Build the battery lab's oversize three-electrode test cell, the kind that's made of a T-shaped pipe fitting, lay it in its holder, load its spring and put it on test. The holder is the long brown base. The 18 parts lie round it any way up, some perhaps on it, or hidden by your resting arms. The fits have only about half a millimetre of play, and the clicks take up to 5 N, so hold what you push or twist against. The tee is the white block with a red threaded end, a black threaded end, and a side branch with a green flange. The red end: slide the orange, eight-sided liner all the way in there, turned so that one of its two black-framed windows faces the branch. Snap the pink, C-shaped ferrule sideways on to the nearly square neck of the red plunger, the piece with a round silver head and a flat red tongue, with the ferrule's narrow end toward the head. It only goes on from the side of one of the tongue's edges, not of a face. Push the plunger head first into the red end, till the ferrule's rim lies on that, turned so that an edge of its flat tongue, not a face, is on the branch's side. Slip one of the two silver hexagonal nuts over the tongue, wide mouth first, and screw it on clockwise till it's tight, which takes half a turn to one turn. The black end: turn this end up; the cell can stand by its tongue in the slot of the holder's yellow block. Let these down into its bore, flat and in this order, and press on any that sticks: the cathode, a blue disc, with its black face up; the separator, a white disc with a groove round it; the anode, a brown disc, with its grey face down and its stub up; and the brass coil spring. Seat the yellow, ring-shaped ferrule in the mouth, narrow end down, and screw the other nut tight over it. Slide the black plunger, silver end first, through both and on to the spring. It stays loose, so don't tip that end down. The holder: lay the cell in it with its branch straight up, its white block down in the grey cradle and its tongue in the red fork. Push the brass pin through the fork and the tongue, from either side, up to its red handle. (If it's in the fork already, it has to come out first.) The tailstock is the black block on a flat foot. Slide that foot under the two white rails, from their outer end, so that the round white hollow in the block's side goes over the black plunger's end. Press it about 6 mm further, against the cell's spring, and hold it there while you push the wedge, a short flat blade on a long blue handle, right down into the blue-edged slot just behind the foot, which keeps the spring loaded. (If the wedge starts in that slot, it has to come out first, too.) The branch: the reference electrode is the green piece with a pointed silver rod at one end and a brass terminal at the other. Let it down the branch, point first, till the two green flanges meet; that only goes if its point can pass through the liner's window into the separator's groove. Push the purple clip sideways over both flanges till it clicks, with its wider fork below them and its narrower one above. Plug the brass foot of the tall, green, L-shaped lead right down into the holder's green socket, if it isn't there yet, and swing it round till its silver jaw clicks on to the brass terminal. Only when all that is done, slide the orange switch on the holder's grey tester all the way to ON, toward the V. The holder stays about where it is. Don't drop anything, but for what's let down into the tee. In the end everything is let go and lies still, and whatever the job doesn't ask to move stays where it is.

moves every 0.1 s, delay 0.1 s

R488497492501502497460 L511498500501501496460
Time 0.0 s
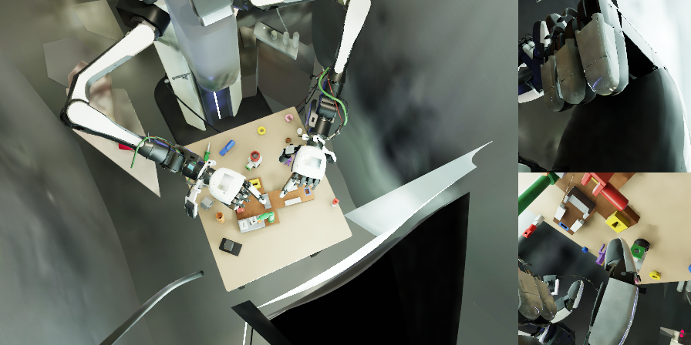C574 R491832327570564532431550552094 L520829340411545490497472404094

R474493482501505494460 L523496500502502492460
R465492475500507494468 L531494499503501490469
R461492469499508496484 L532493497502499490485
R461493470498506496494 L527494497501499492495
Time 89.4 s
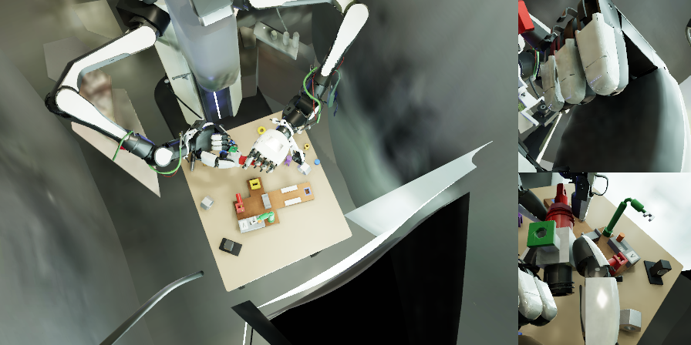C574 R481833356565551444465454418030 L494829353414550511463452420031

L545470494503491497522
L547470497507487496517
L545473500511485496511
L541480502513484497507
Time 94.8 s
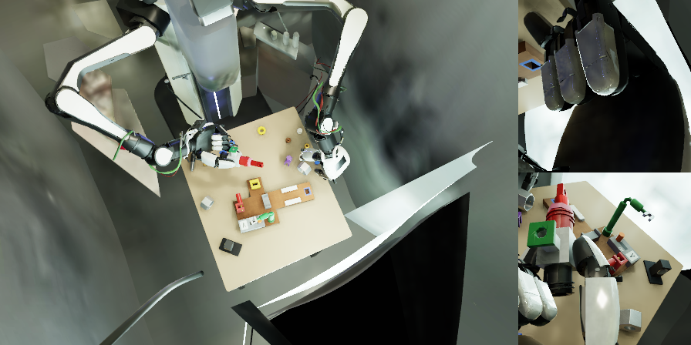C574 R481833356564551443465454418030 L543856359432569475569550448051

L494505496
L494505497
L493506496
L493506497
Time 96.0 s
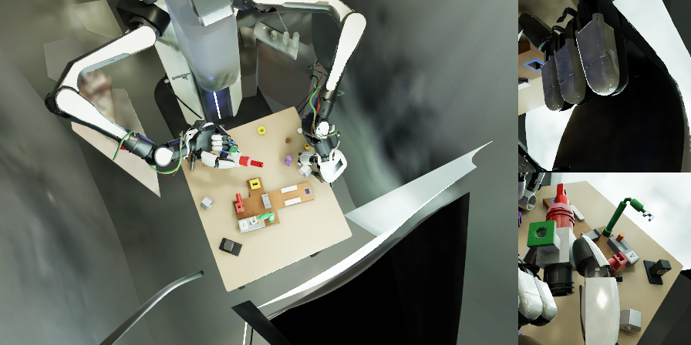C574 R481833356564551443465454418030 L541858356432568474570549448037

L498502501
L498502501
L498502501
L498502501
L498502501
L498502501
R506496497494497500490 L499487500
R513492494487495500490 L500472499
R512491494490497499490 L500476496
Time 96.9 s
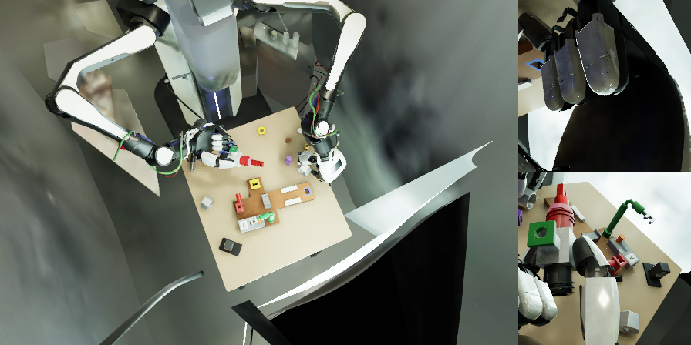C574 R482833356565549443468449420030 L540856357432569475569550448036

R514488493490497498490 L503474494503505500490
R517488493487495499490 L502469496509511499490
R521485491484494499490 L500462489509510500490
R522483490484494498490 L495461486509511501490
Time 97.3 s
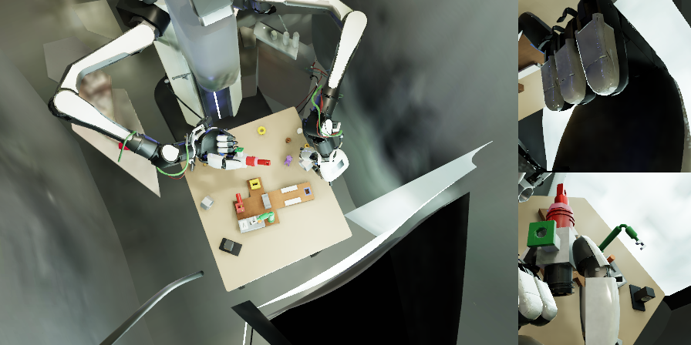C574 R486830354569542440473439426030 L541848358431571488565553446036

R522483490484494498490 L494462487509512501490
R522484491484494498490 L494462487509511500490
R522484491484494498490 L494462488510511500490
R522483491484494498490 L493462489510512500490
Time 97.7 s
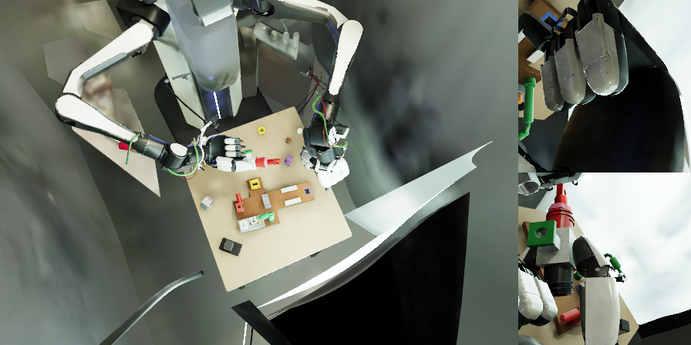C574 R494825350574526439479422441030 L540832355432571514553563443036

R522483491484494498490 L492462488510512500490
R523484492484494498490 L492462489510512500490
R515489495491496498490 L491462489510512500490
R508493499497498498490 L490465490510511501490
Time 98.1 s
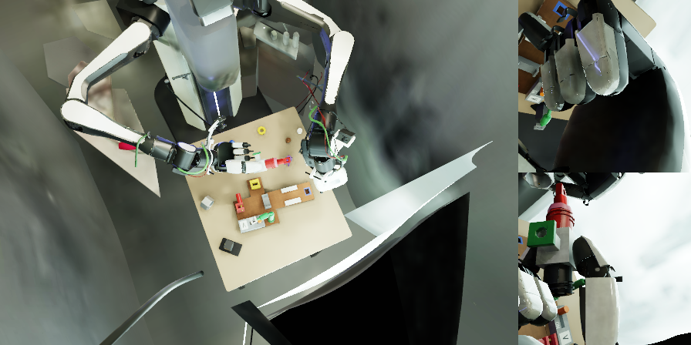C574 R501821346580513441483411457030 L540819352437568538544571445036

R503497500 L491476492506506501490
R502498498 L486486492503504500490
R502498498 L484490494503504500490
R502497498 L485492495503503500490
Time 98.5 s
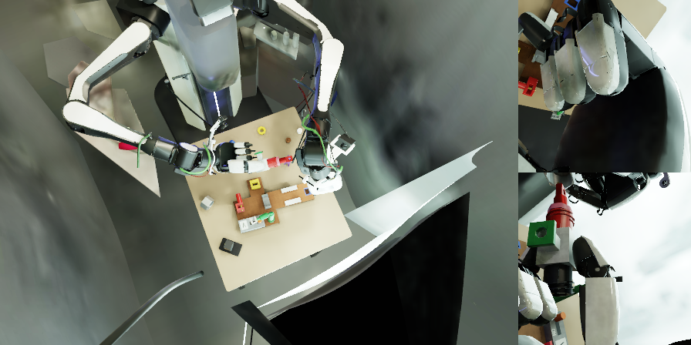C574 R502820346581512442483411458030 L536811350442564550538576447036

R501498499 L485495496
L488499497
L491501498
L492501499
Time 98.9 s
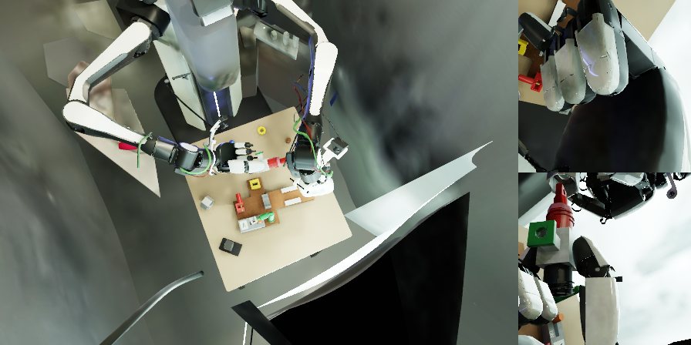C574 R502820346580511442482411459030 L532810348443563553537577448036

L492501499
L492501499
L492501499
L495500499
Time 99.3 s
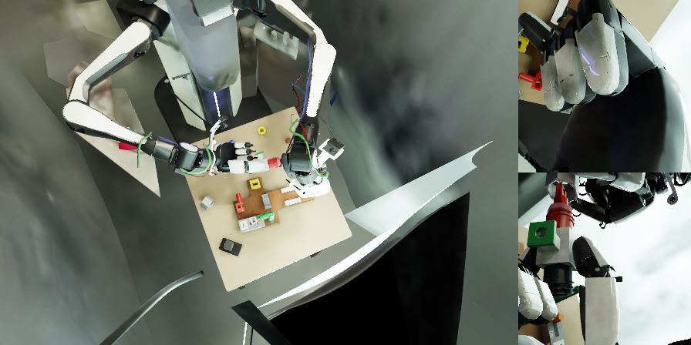C574 R502819346580511442482411459030 L529811348443563553537577448036

L498499500
hold
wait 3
L498501501
L496503501499499500490
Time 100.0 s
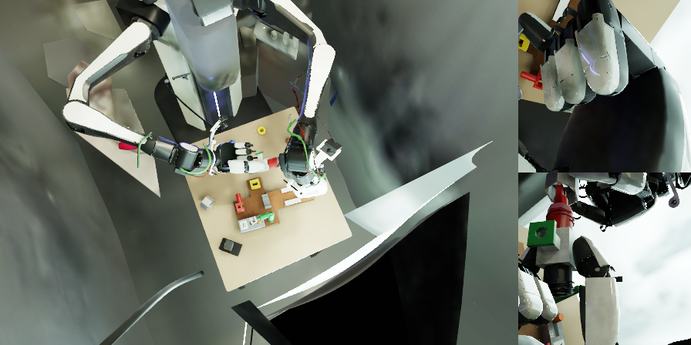C574 R502820346580511442482411459030 L528811348443563553537577448036

L496503502
L497502501500499499490
L497501500
L496501500
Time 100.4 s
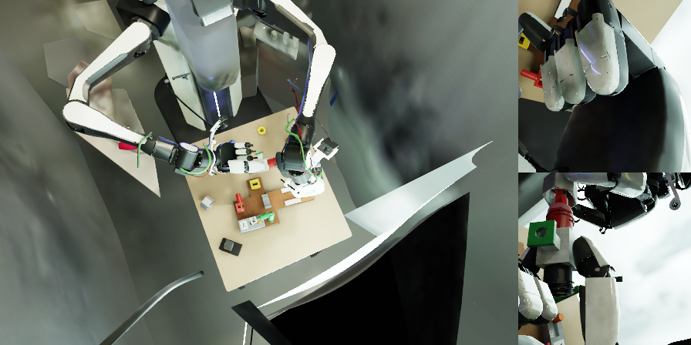C574 R502820346580511442482411459030 L526812348443564551538576448036

L495501499
L494501499
L493500499
L494500499
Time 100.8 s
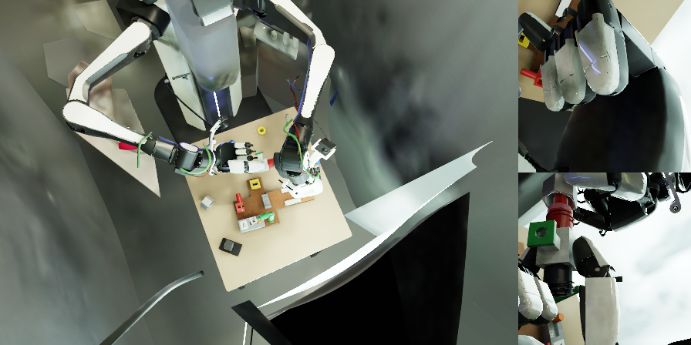C574 R502820346580511442482411459030 L524812348442564551538576448036

L494500499
L493500499
L494500499
L494500499
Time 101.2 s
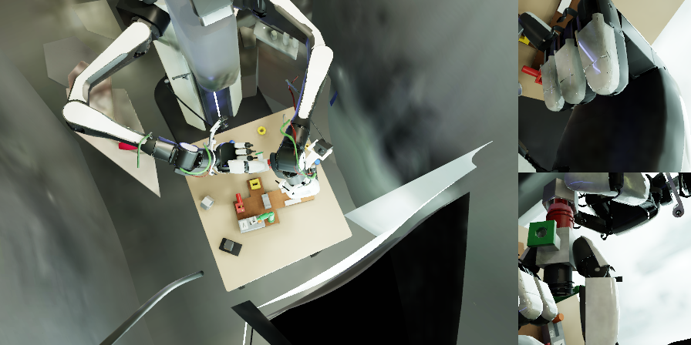C574 R502820346580511442482411459030 L522813348443564551538576448036

L493501499
L493501499
L493502499
L491502499
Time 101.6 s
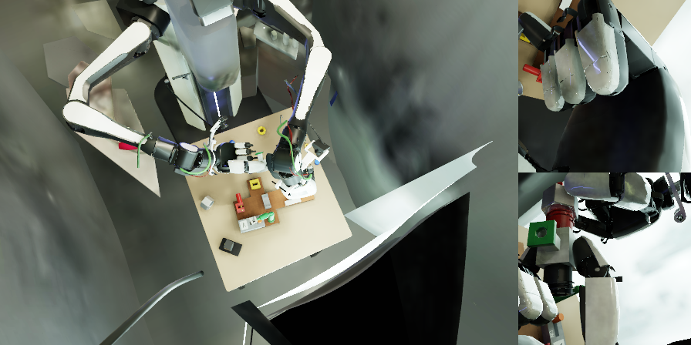C574 R502820346580511442482411459030 L520813347443564551539576448036

L492501499
L495500499
L497500499
hold
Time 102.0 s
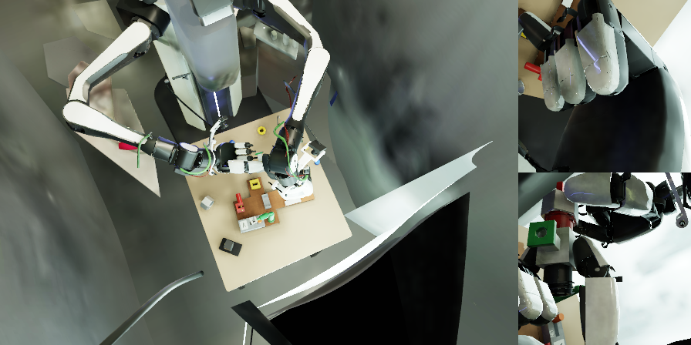C574 R502820346580511442482411459030 L518814347443564551539576448036

hold
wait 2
R499498502507500502490 L498498501493503500490
R498497505513499504490 L497497502486507500490
R499495505516499504490 L498496504483510500490
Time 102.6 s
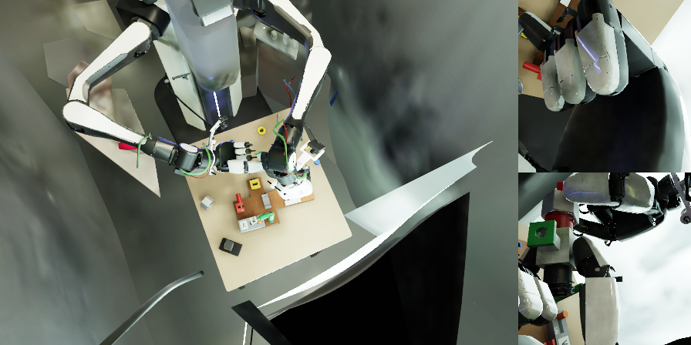C574 R501820346580517442484413453030 L517814347445567549538573443036

R500495505516499503490 L500495505483510500490
R500495506516499503490 L500495506483509500490
R500495505517500503490 L500496505483509501490
R500495505517500503490 L500496505483510501490
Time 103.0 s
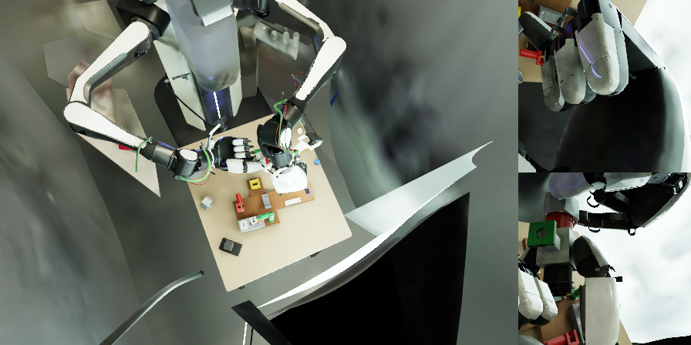C574 R501818348579531447487424437030 L516812348450577541532560426036

R500495505517499502490 L500496506483509501490
R500495506517499502490 L500496506483509502490
R500495506517500502490 L500496506483509502490
R500495505517500502490 L499496506483509502490
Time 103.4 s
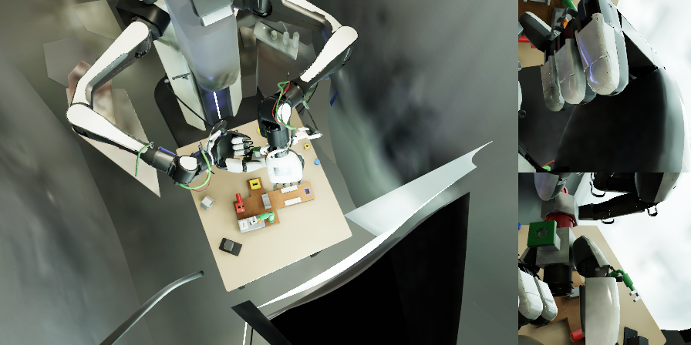C574 R500816350577548457490443419030 L515811349455585527519539410036

R500495505517500501490 L499496506483509502490
R500495506518500501490 L499497506483508503490
R499496506518500501490 L499498507483508503490
R499496506518500500490 L499499508483509503490
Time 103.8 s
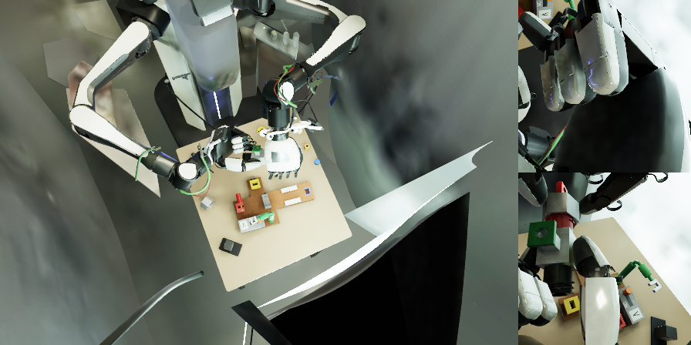C574 R499814351575557467489461408030 L515809350455588514509520402036

R499497506518500500490 L499499508484509504490
R499497506518500500490 L499499508484508504490
R500496507518500499490 L500498508484508504490
R499496507518500499490 L499498508484508504490
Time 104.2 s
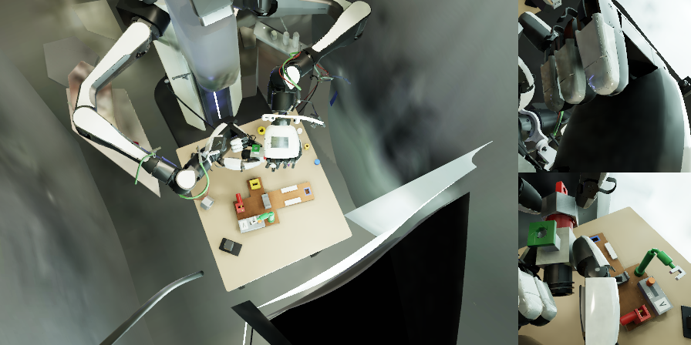C574 R499813352575564482487488402030 L514808351453588497496494400036

R499497507518501499490 L499499508484508505490
R499498506516501499490 L499500508486508504490
R499499507514500499490 L499501509489507503490
R499498506512500499490 L500501508491506502490
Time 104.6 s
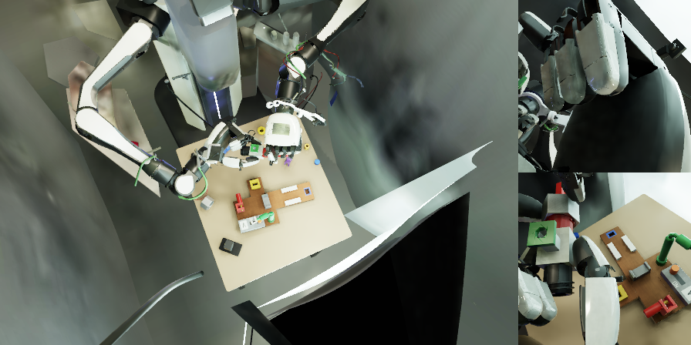C574 R498811354575566495485510402030 L513807353446583483487472405036

R500498505511500499490 L500501507492505502490
R500499505509500499490 L500501506494504501490
R500500505508500499490 L500502505495504501490
R500499504507500499490 L500501504495503501490
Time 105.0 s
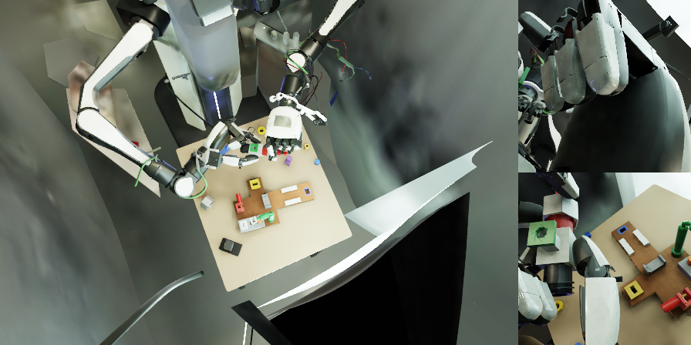C574 R498810355576564503484523404030 L513806354442578476483460410036

R500499504507500499490 L500502504495503500490
R500499505507499499490 L500501504495503501490
R500499505508499499490 L500501504495503501490
R500499505509500499490 L501501504494503501490
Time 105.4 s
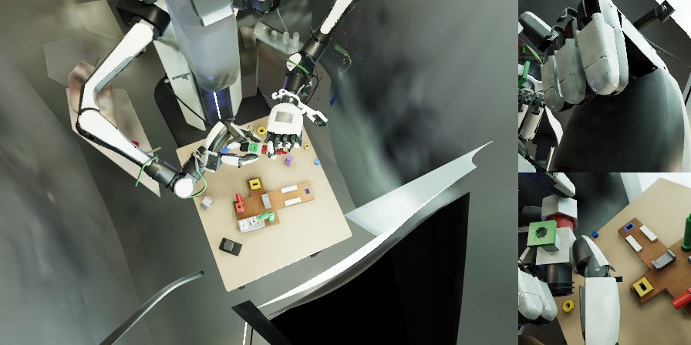C574 R498809356577563508484532407030 L512806354439575473480453414036

R499499505510500498490 L501501503492503501490
R500500504506500499490 L501502502495501501490
R500500503 L502502502
R500499502
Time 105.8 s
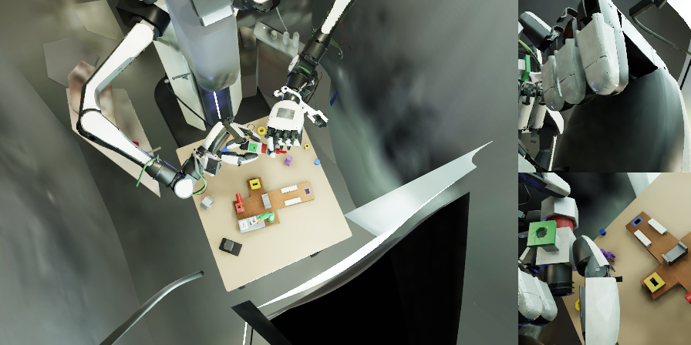C574 R498809357578561513483541410030 L512806355437571470478446419036

R500498502
R500498502
R500498502
R500498501
hold
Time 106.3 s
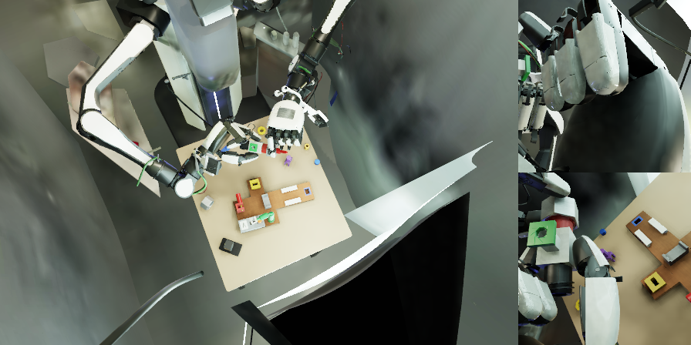C574 R498809357578561513483541410030 L512806355437571469479446419036

hold
hold
R500501500 L500501500500500500527
R499502499499500501490 L501501500500500500527
R500503498496500502490 L501502500504500498517
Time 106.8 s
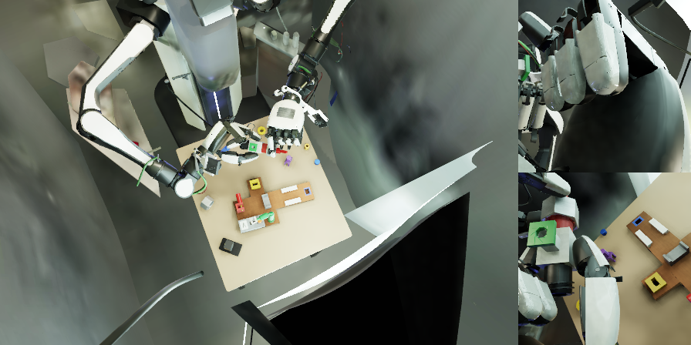C574 R498809357578561514483541410030 L512806356436571469479445419041

R500503497492500502490 L502502499508499497511
R501501496491499501490 L500500498508498498507
R501500496492499500490 L497498497506498499506
R501500496493500500490 L495498498505499500505
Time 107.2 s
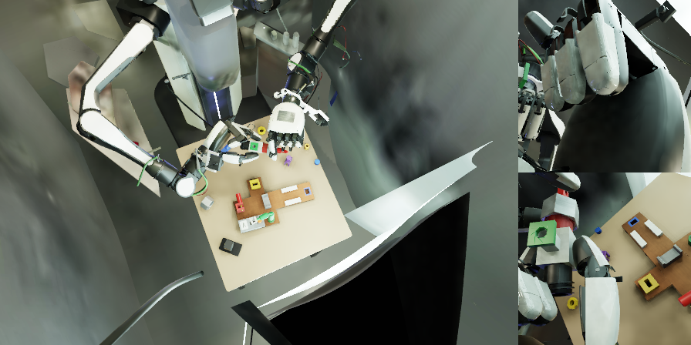C574 R498811357576564510484533407030 L514807355440576474480455413051

R501500496493500500490 L495498498505500500500
R501500497493500501490 L497499498505499499500
R501500496493500501490 L497498497505498500500
R500500495493500500490 L497498496506498500500
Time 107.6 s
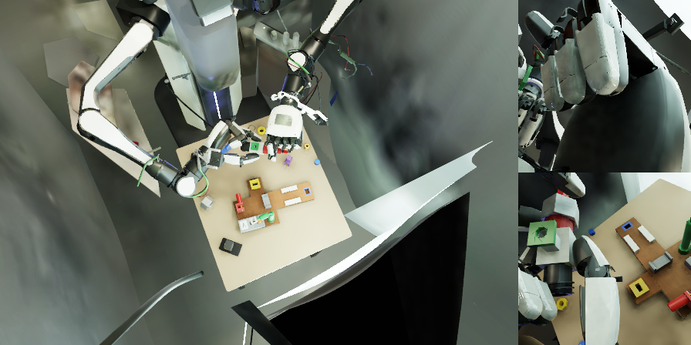C574 R498811357575565504485524404030 L513808356443579480481463409052

R500500496492500500490 L498498496506498499500
R501501496490500501490 L498498495507497499500
R501501495489500501490 L498499495509495499500
R502501495486499500490 L498499494512494498500
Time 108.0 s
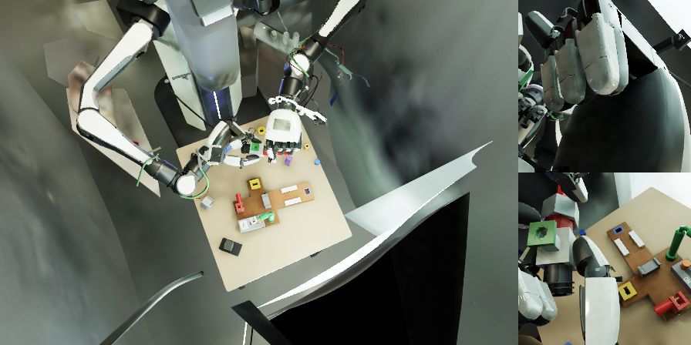C574 R499812356575567497486512402030 L513808355446583486484473405052

R502501494483499500490 L498500493514494497500
R502501494482499500490 L497500491515493497500
R503500494482499499490 L497500491516493497500
R503501494482500499490 L497500492516493497500
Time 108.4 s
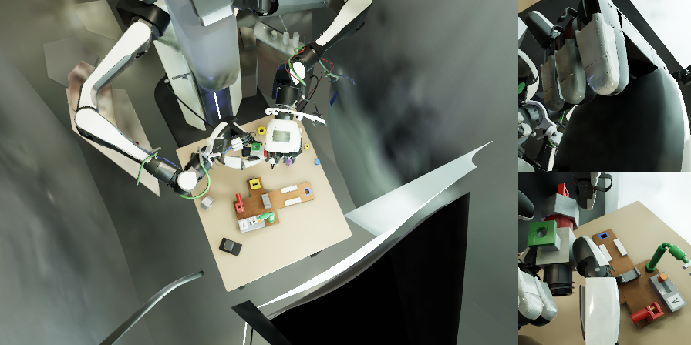C574 R499814354574565484489489401030 L514810354450587499493495400052

R503501494482500499490 L497500491516493497500
R502501494482500499490 L498501492516493497500
R502501494482500498490 L498501492516492497500
R502501494482500498490 L498502492517492498500
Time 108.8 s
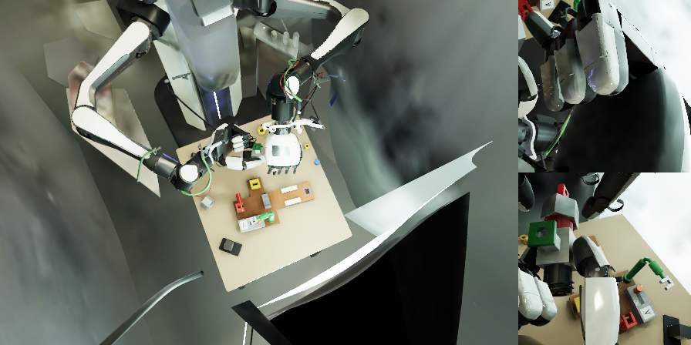C574 R500815353575559470491465407030 L515811353452587514504518402052

R502502494482500498490 L498502492517493498500
R502501494482500498490 L498502492517492498500
R502502494482500497490 L499502493516492499500
R503501494482500496490 L498503493517492499500
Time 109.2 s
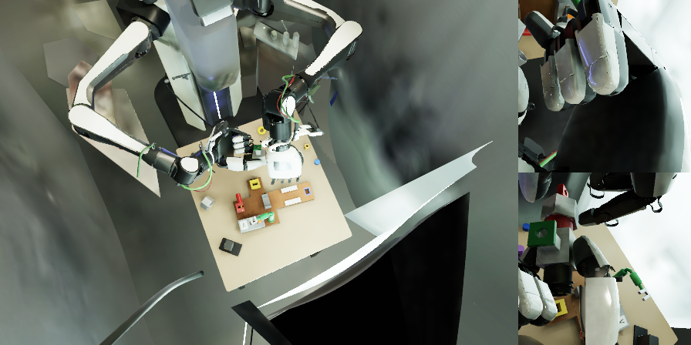C574 R500817351577548458491443418030 L515812351452583529515540409052

R502502493482501497490 L499504494517491499500
R502502493482501497490 L499505494517491499500
R502502493482501496490 L499505494518491500500
R502502493483501495490 L499505494518491500500
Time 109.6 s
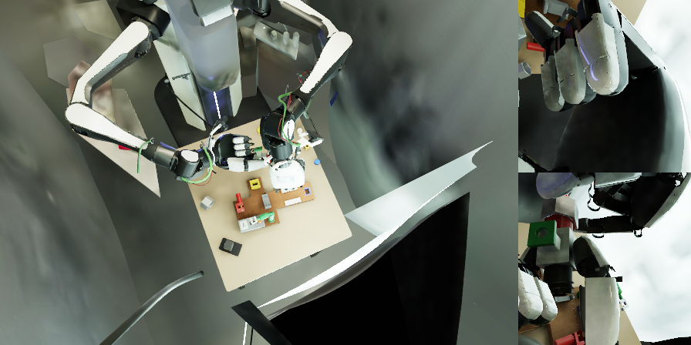C574 R501818349579534449489425434030 L515814350448575541525559423052

R501504493483501496490 L499504494517490500500
R501504493483501496490 L498504495517490501500
R501503494483501495490 L498504495517490502500
R501502495489502496490 L498503496510494501500
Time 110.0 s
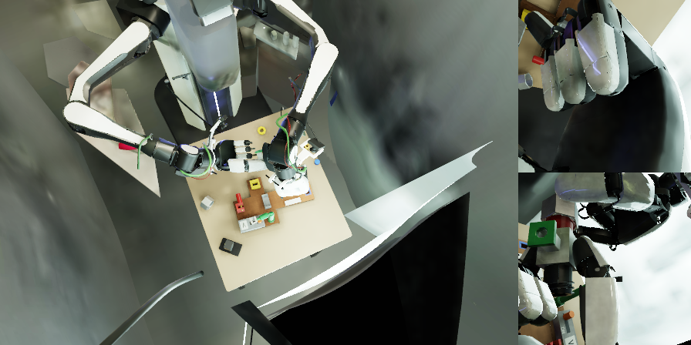C574 R502820347581517444485413453030 L516815349442563551532576443052

R500500497496502498490 L497502497504497500500
R500499498 L497501499
R500499497 L498500500
R500499496
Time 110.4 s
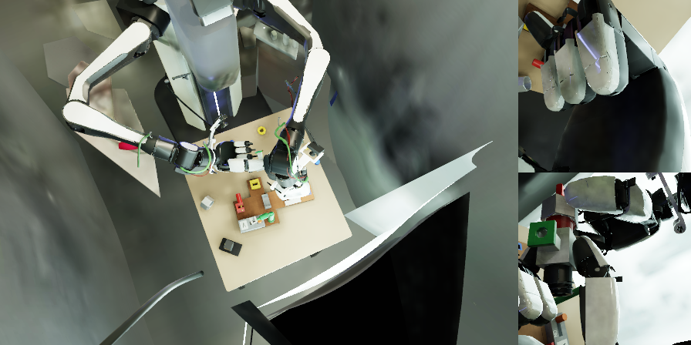C574 R502820347581512442483411458030 L516816348439560553534579449052

R500499496
R500499497
R500500498
hold
